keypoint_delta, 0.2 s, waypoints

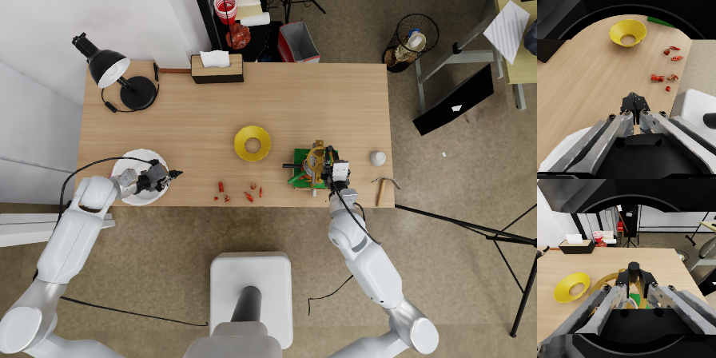R 208 868 212, -5 44 90, 100 1 5, 19. L -333 984 150, 57 76 32, 49 0 -87, 3. Camera 1127, 0 99 13, 100 0 0

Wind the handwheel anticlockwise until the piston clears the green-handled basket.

R480500509518500501481500499 L535499494500498505504498497
